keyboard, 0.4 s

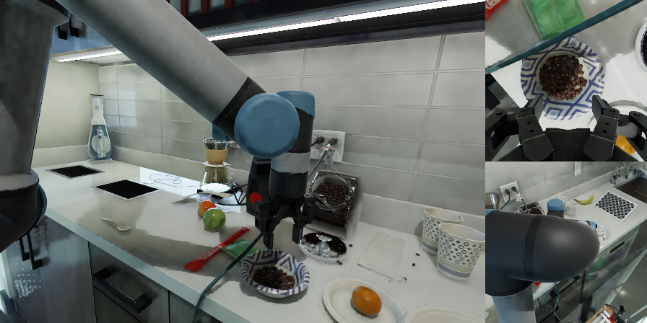R 98 265 459, 0 100 0, 92 0 39, 60. Camera 378, 1 21 98, 100 -4 0

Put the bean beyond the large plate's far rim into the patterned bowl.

> r22 z25
